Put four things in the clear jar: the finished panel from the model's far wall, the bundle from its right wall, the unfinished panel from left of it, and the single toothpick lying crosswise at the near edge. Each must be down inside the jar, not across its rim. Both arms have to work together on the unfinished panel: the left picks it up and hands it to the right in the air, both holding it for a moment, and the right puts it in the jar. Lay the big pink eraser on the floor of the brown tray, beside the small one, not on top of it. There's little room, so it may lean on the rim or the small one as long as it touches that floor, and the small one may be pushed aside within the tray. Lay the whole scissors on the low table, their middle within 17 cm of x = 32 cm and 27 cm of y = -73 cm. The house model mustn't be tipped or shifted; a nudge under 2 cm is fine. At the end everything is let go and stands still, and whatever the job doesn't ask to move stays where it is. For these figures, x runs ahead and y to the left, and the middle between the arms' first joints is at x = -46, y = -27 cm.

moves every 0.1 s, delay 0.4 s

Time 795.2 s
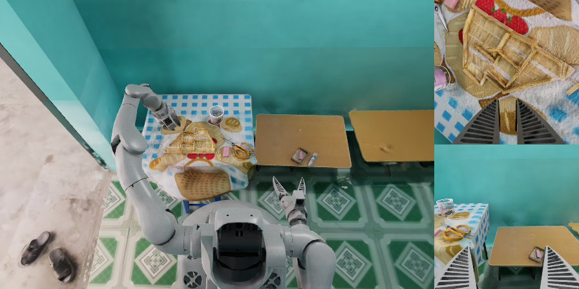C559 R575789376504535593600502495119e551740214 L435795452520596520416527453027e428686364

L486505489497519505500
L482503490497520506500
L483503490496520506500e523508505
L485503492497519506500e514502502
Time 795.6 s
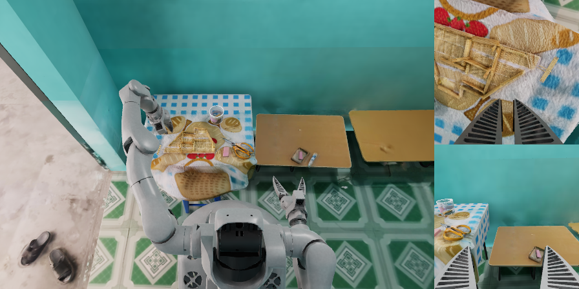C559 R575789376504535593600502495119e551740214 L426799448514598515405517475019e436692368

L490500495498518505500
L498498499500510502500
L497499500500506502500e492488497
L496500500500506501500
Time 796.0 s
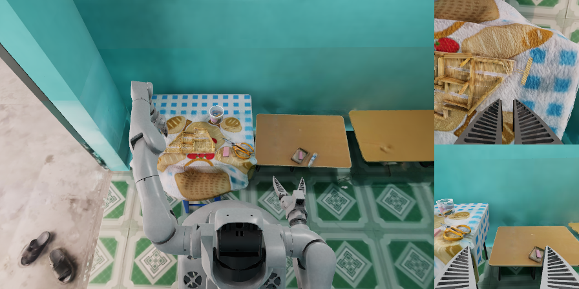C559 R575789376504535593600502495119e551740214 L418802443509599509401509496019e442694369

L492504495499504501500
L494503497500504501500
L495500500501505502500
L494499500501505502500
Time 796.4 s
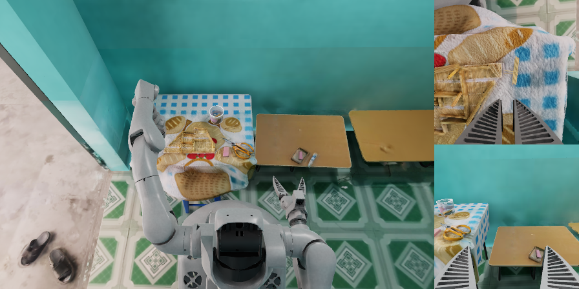C559 R575789376504535593600502495119e551740214 L416801442505600506401505511019e442690368

L495499500500504502500e500496499
L495500500500503501500e501499500
L499500502
L501499503
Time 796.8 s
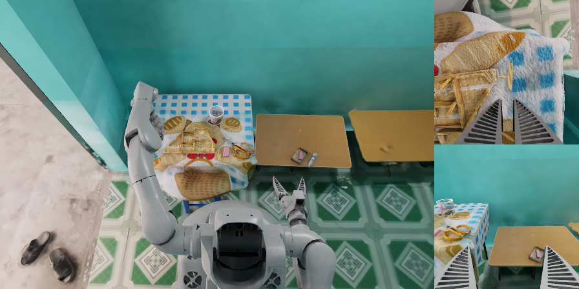C559 R575789376504535593600502495119e551740214 L414803440504600505402503517019e439688367

L501499503
L500499502
L499499502
L500499502
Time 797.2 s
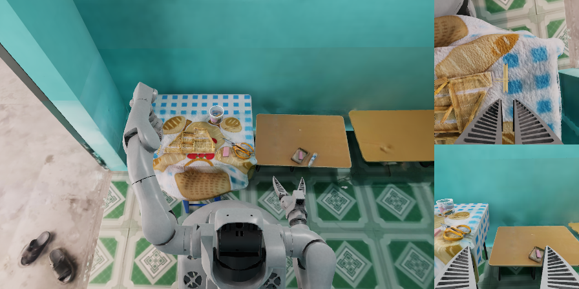C559 R575789376504535593600502495119e551740214 L412803440503600505402502520019e439687367

L500500502
hold
hold
hold
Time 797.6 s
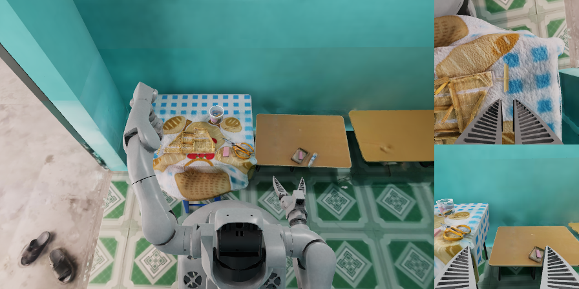C559 R575789376504535593600502495119e551740214 L412803440503600505402502521019e439687367

hold
L500508496
L500514492
L502515491
L502511493
L502508495
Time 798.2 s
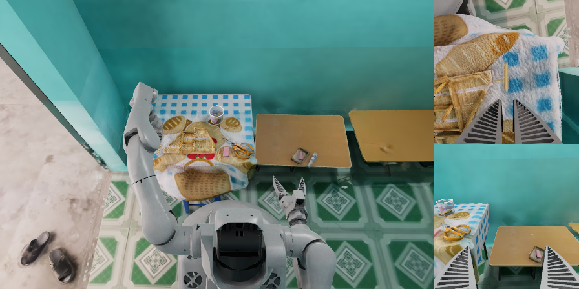C559 R575789376504535593600502495119e551740214 L412803440503600505402502521019e439687367

L503507497
L503506499
L503506500
L503506499
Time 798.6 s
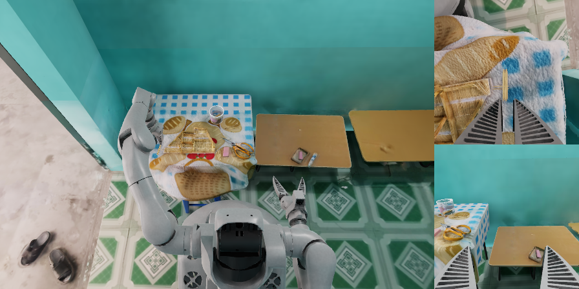C559 R575789376504535593600502495119e551740214 L411809437502600505402501521019e435685366

L503506499
L502506499
L502506499
L503503499
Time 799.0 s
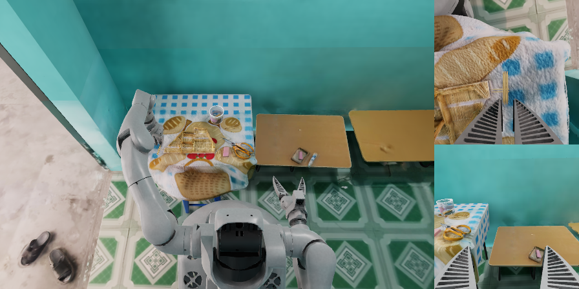C559 R575789376504535593600502495119e551740214 L411811437502600505402501521019e433686366

L503501500
L503500500
L503500500
L503500500
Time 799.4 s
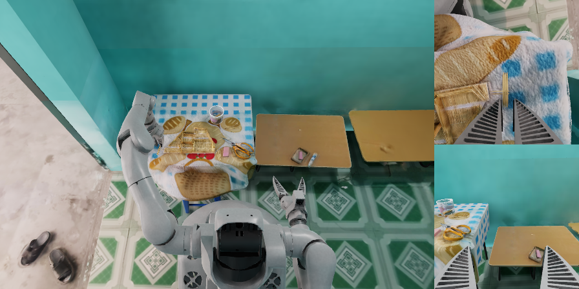C559 R575789376504535593600502495119e551740214 L411813436502600505402501521019e433687366

hold
hold
L501501500
L500503500
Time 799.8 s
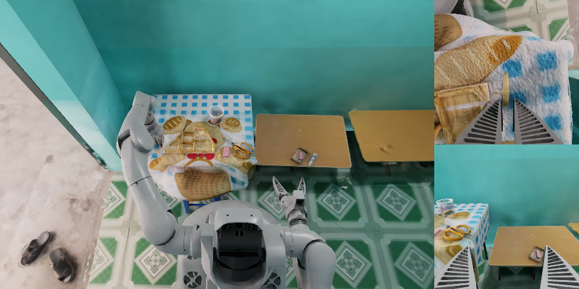C559 R575789376504535593600502495119e551740214 L412813436503600505402501521019e433687366

L500504500
L500504500
L500503500
L500502500
L500502500
L500502500
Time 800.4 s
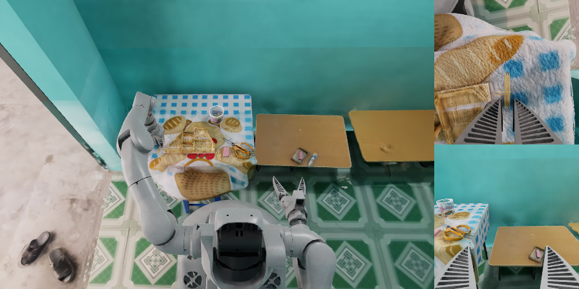C559 R575789376504535593600502495119e551740214 L412814436503600505402502521019e433687366

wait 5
L500500500
L500500500500500501495
L500501500500500501495
L499501500500500501494
L500500500500500500495
L500500500500500500495
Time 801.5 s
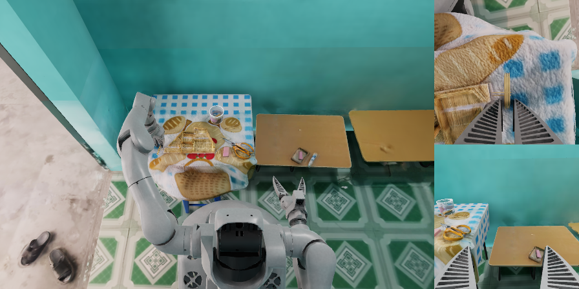C559 R575789376504535593600502495119e551740214 L412815436503600505402502521018e433687366

L500500500500500500495
L499500500500500500495
L499500500500500500495
L499500500500500500507
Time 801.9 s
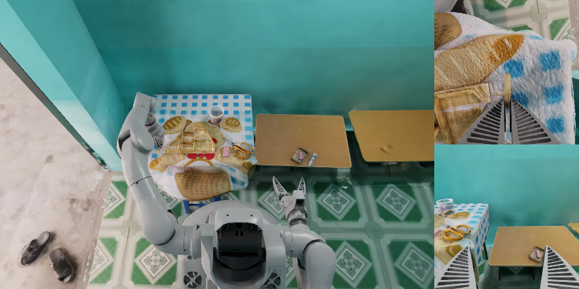C559 R575789376504535593600502495119e551740214 L412815436502600505402501521008e433687366

hold
hold
hold
R492498507499499502492 L499493500
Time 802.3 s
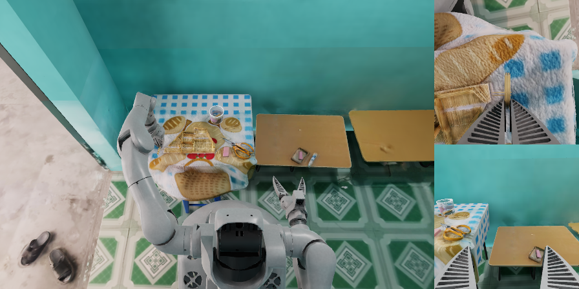C559 R575789376504535593600502495119e551740214 L412815436503600505402502521008e433687366

R485496515497497503492 L499485500
R480492520497496504485 L504475500500497499500
R480491521498496504489 L509469500500494498500
R480491521498496505495 L518473503500488495500
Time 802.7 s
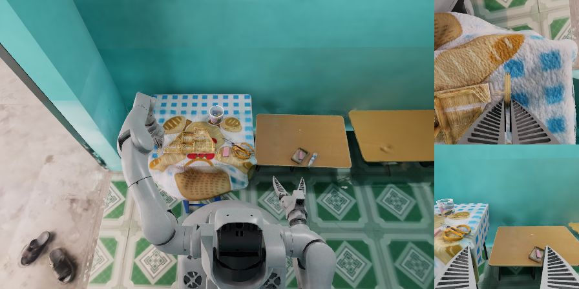C559 R575789376504536593600503495117e551742215 L412814436503600505402502521008e433687366

R480490522498496505500 L523480505500484494500
R481489522498496504500 L524487503499483493500
R481489522498496504500 L525489502499482493500
R482489522498497504489 L525490502499482493500
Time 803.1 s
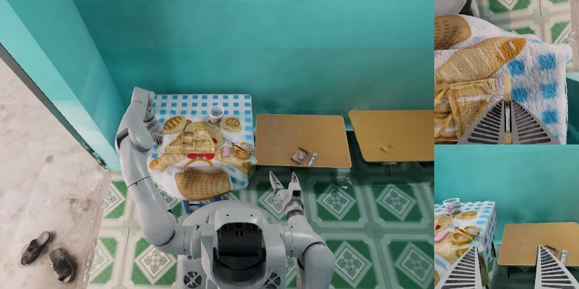C559 R568788382497541591600508500097e553754222 L414805436505600506401504514008e433683365

R483489522498497504489e499538558 L522489502499482493500
R481488522499497504500e498533561 L522488503499483493500
R484489522499497503500 L523488505499483493500
R482491521498496504489 L524489505498483492500
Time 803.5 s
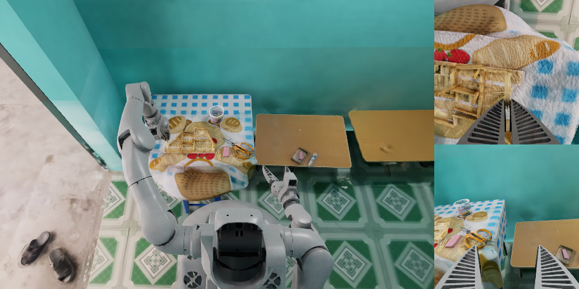C559 R560786390489545589599515505094e553771239 L425800438513599507402514489008e434684365

R485493521496497503489 L524489505497483492500
R486494522495497503495e561518567 L524491504497484492500e482494492
R484493524494496503500e553514572 L524492504496484491500e479494490
R484490528494496504489e547509574 L522494503495483490500
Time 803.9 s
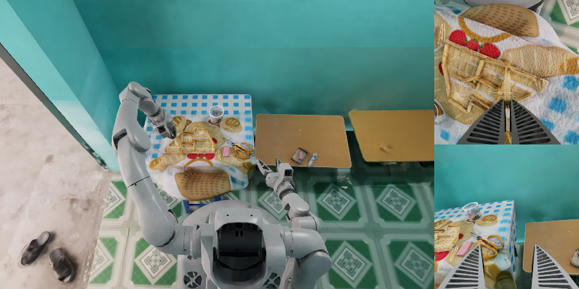C559 R552783397483545587598520509085e553782257 L433797439521597509408522467008e432682364

R484488530494496504489e544504571 L523496502495484490500
R484488531495496504500e561494559 L526495503494485490500
R484489529496496504500e569485545 L525494503494485490500
R489492526497497503500 L524496503494485490500e491501496
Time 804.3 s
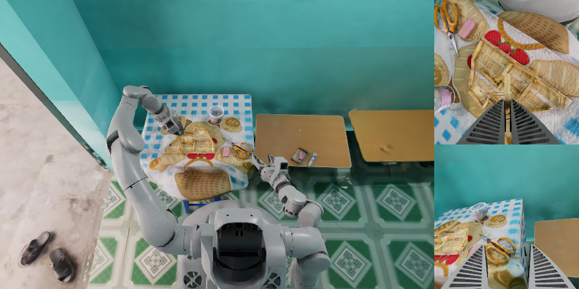C559 R544782403476547585596526513070e567787273 L445793441531594511424531443008e427680362

R487493522497497503500 L525495503493485490500
R484492521497497503489e529484532 L524496503493485489500
R485492522498498503489e526483531 L524498502493486489500
R486491522498498503500 L525497502492486488500
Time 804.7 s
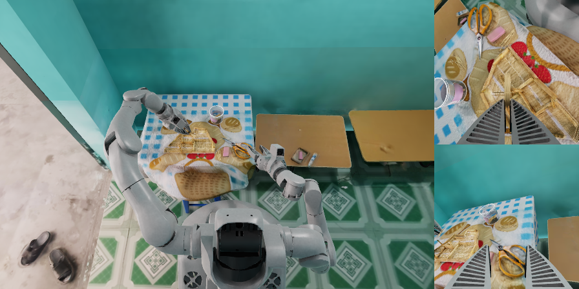C559 R537779412468550580593534516061e585786290 L453792441540591511441535427008e425680361

R483491521497497504500 L525497502492486488500
R483491522497497504489e513484530 L524499502492486489500
R482490522498497504489e517481528 L525498503492486488500
R486489523498497504500 L525497503492486488500
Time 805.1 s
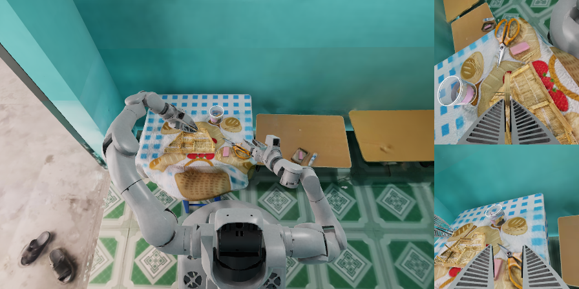C559 R529777421461553576590540519049e597780303 L465790443552584512466534412008e422681360

R484490522498497504500 L525498503492486488500
R482490521498496504489e505484526 L526497503492486488500
R479491518497496505489e507481526 L525497503492486488500
R487489522498498504500 L523497503493487489500
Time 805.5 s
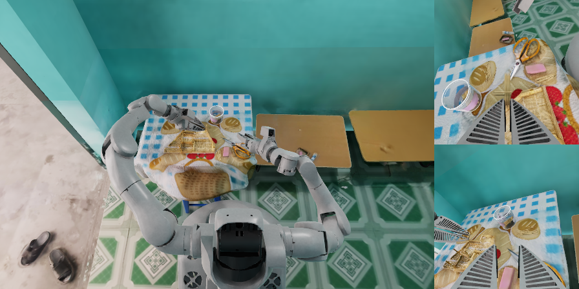C559 R522775428454554571586546521037e600774315 L475789444563577515489527404008e420683359

R488490518498498503500 L519498502494489491500
R487493512498497503500 L516498501495492492500
R491495506e507489509 L510498500497496495500
R493497505e510488507 L508499500498496496500
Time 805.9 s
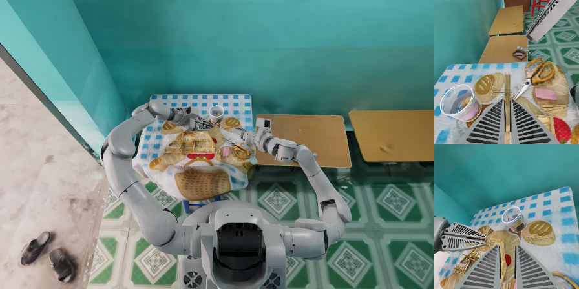C559 R515773436447553566582552524025e601769324 L485788445571568520513516402008e418684359

R497495509500500501500 L509497502498495496500
R495495507499499502500 L509497501497496496500
R494497504 L508497501498497496500
R494498503e505492505 L507498501498497497500
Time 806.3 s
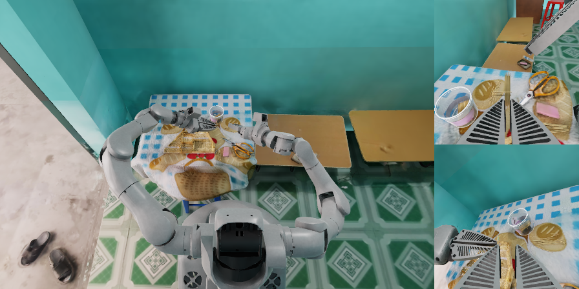C559 R510771440444553563580555525025e601766330 L490788445574563524523509403008e416685358

R493499503499498501500e507491505 L507498501498497497500
R498495506 L507497501499497497500
R497496505 L507497501499497497500
R496499502 L505497500499498498500
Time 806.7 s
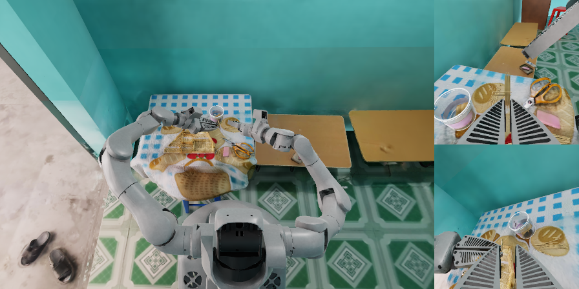C559 R509770443443553562579556525025e601763333 L493788446576560526529505404008e415685358

R498500501 L503497500
Re505497500 L502497501
Re505497500 L501497501
R500498501 L501497501
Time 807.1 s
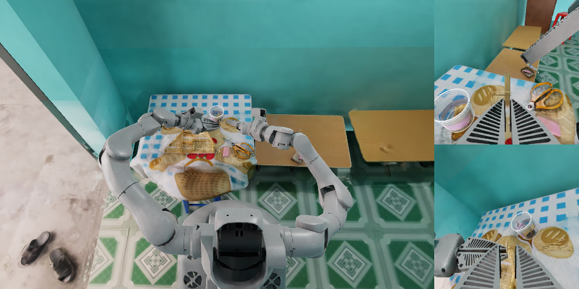C559 R508770444442553562578557525025e602761334 L495787446576559527532502405008e415685358

R498498499 L501498501
R498498499 L501498501
hold
hold
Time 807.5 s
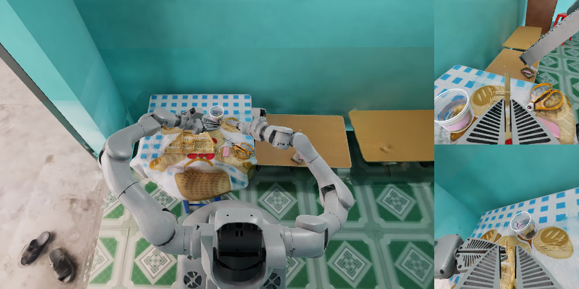C559 R508770444442553562578557525025e603760335 L495787446576558528533502406008e415685357

hold
hold
R495506505
R491509510
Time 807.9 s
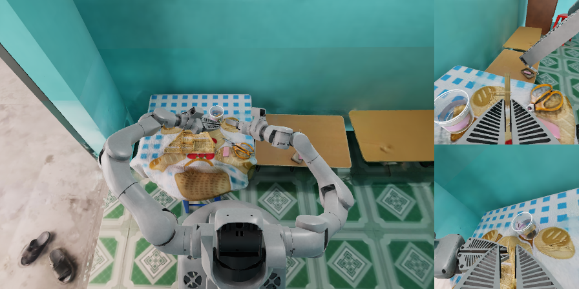C559 R507769444441553561578557525025e603760335 L495787446576558528533502406008e415685357

R491509512
R493506510
R494505508
R495504507
R496503506
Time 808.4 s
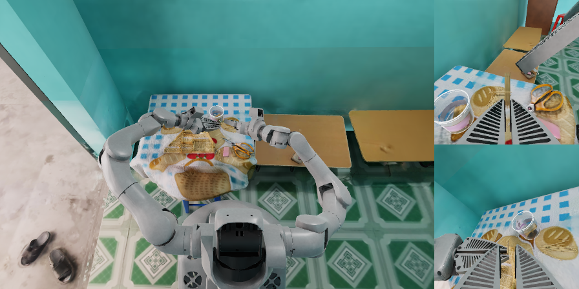C559 R505772446441553561578557526025e601761336 L495787446576558528533502406008e415685357

R497503506e501497502
R498503506e501497502
R502501506
R500502505
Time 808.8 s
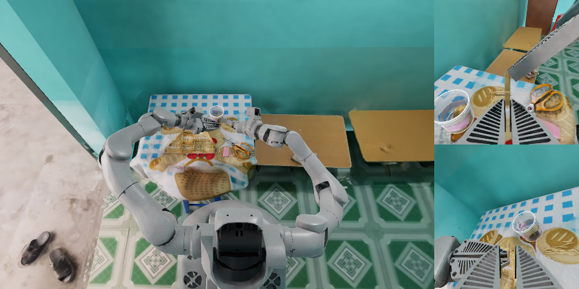C559 R502774449441553561578557526025e599761337 L495787446576558528533502406008e415685357

R498503505
R499502504
R500501503500500501495
R501501502500500501495
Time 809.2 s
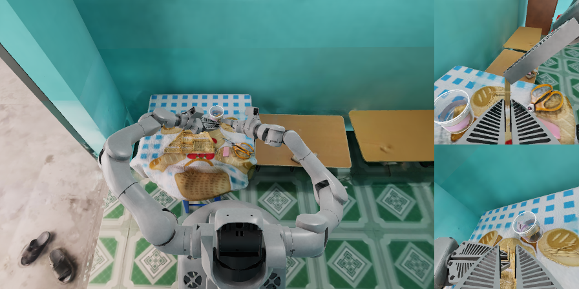C559 R501775450441553561578557526025e598760338 L495787446576558528533502406008e415685357

R502502502500500500494
R502502502500501499494
R502502502500501499494
R501501501500500500495
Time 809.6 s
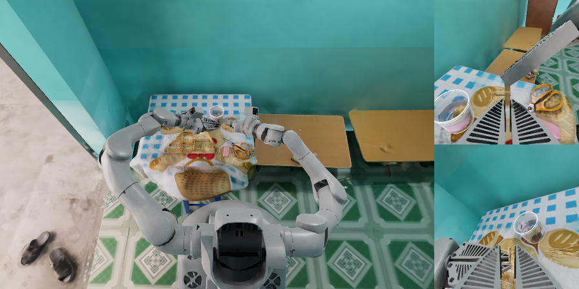C559 R500775451440552561577558526021e598761339 L495787446576558528533502406008e415685357

R501500500500500500495
R501501500500500500495
R500500500500500500495
hold
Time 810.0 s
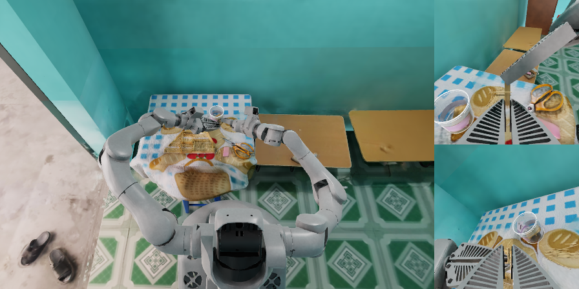C559 R500775451441553561577558525011e598761339 L495787446576558528533502406008e415685357

hold
hold
R500500499500500500507
hold
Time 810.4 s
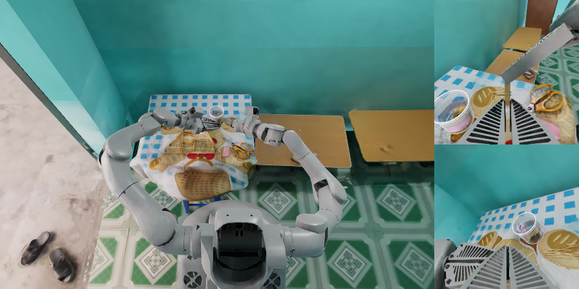C559 R501775451441553561578558525001e598761339 L495787446577558528533502406008e415685357

hold
hold
hold
hold
L500500500500500500515
L500500500500500500515
L500500500500500500510
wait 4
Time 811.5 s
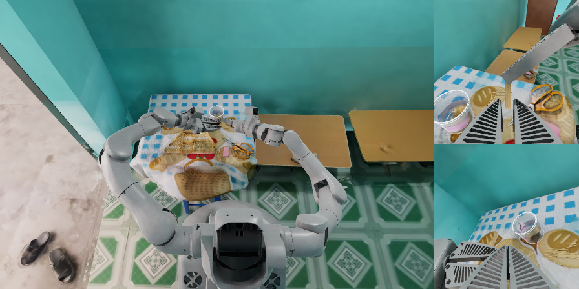C559 R501775451441553561578558525001e598761338 L495787446577558528533502406020e415685357

L492494497
L484488494
L477482491
L474478490
L483485494
R494502515499500497500 L485486496
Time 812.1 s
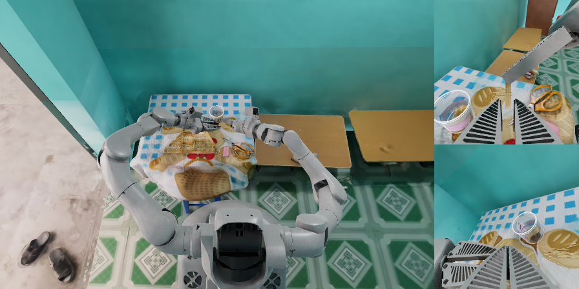C559 R501775451441553561578558525000e598761338 L494785445577558528533502406021e414684356

R489503528498501494500 L482486492
R486500532498501493500 L480484492
R486497534499500492500 L480482493
R485498535499500492500 L479481492
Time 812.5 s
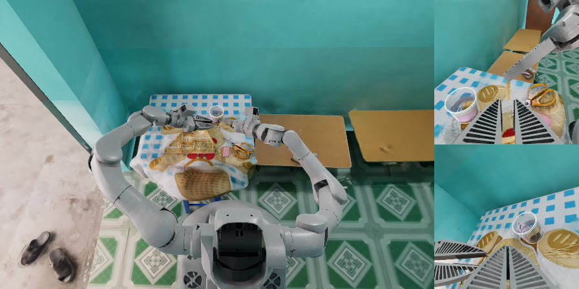C559 R501776452441553561578557525000e596760340 L486778443577558528533502406021e408680351

R486496533499501493500 L480482493
R485497533499501492500 L480482493
R485498535498500491500 L478482492
R484494532498500493500 L479483493
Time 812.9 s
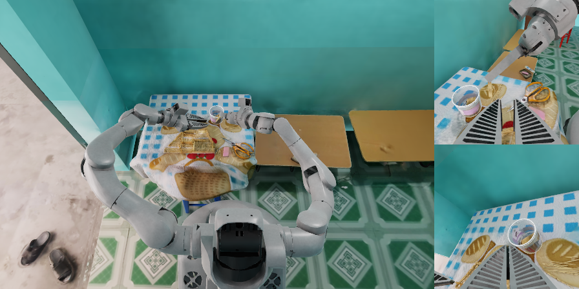C559 R496778464447561559583551522000e586752351 L478772440577558528533501406021e404677346

R488500523500500495500 L488490497
R491509514501500497500 L495497499
R496518506 L498502499
R499520503 L498502498
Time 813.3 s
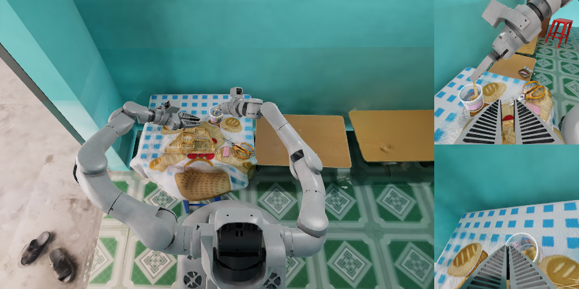C559 R492780476454568557588543519000e573742361 L471765437577558528533501406021e401675341

R501523501 L499502498e497503498
R501523500 L499503498
R501517500 L500503498
R501515500
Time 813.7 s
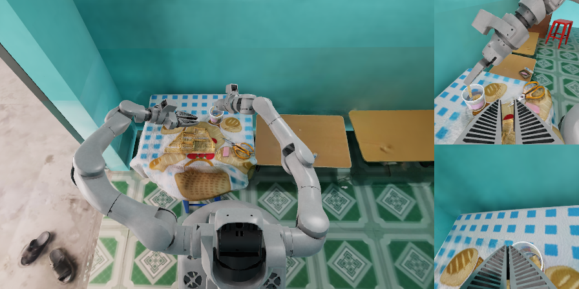C559 R489783482457570557590540518000e564735364 L469762437577557528533502406021e399674339

R501514500
R501513500
R500511500e494502499
R500509500e494501499
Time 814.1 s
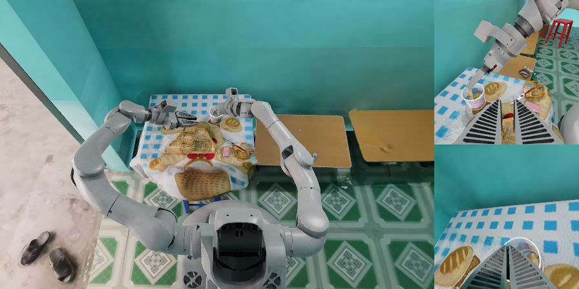C559 R489790482457570557590540518000e564738362 L468763437577558528533502406021e399675338

R499507499
R500507500
R500507500
R500507500
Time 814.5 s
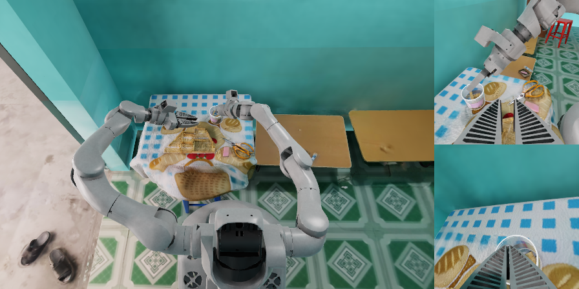C559 R489794483458570558590540518000e563740362 L468763437577558528533502406021e399675338

R501505500500500499514
R501504500500499499511
R501503500500499499506
hold
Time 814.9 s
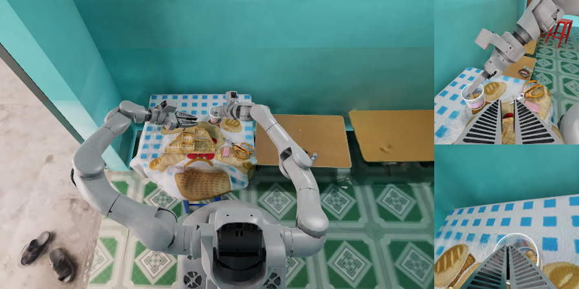C559 R489795482457570557590540518000e563740362 L468763437577558528533502406021e399675338

hold
hold
hold
hold
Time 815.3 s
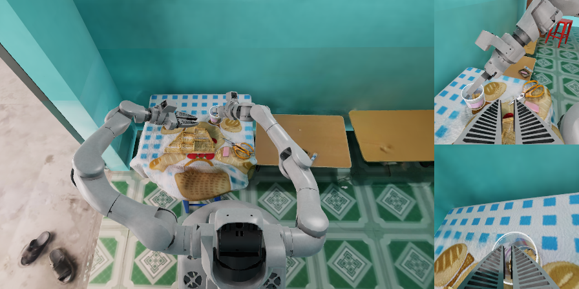C559 R489797482457570557590540518011e563740361 L468763437577558528533502406021e399675338

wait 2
R501492499
R501483498
R510483487500496498500
R518488477500492495500
R521495478500492495500
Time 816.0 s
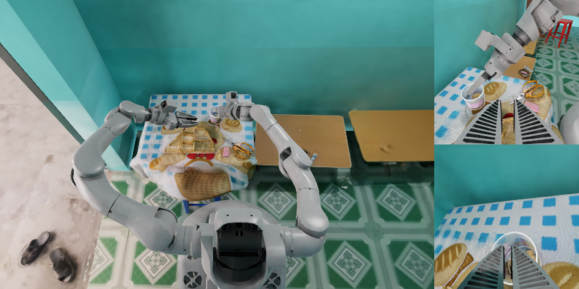C559 R489797482457570557590539519011e562740362 L468763437577558528533502406021e399675338

R521499476500492495500
R522500472500490494500
R523501473499490494500
R522502473499490494511
